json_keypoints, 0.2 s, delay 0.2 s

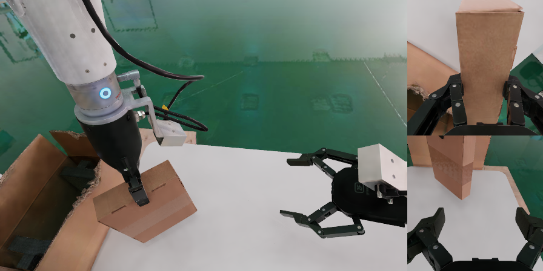R 434 -22 320, 16 88 -45, 98 -8 18, 95. L 378 266 291, -9 9 -99, -74 -67 0, 45. Camera 229 39 700, 61 24 -76, 25 -96 -11
{"right": {"points": [415.8, -127.9, 374.3, 378.2, -17.5, 310.4, 490.6, -27.0, 330.6]}, "left": {"points": [387.9, 254.9, 410.1, 353.7, 244.0, 291.1, 401.6, 287.7, 291.0]}}

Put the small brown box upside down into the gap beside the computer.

{"right": {"points": [415.5, -127.7, 374.5, 378.1, -17.1, 310.7, 490.5, -26.9, 330.8]}, "left": {"points": [399.5, 222.6, 434.0, 395.4, 216.0, 313.9, 412.9, 225.6, 314.4]}}
